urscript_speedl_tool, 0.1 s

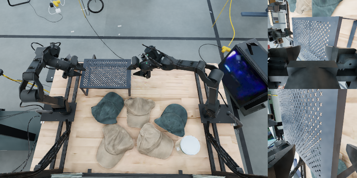R -14 857 519, -84 54 -1, 54 84 -3, 67. L -314 825 495, 80 60 -4, -60 80 -4, 62. Camera 1016, 0 91 42, 100 0 0

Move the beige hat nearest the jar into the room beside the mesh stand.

speedl(in_tool([-0.031, 0.020, -0.007, -0.10, -0.04, 0.08]), a=5) # right
rq_move(39) # right
speedl(in_tool([0.052, -0.050, 0.064, -0.31, 0.25, 0.08]), a=5) # left
rq_move(78) # left
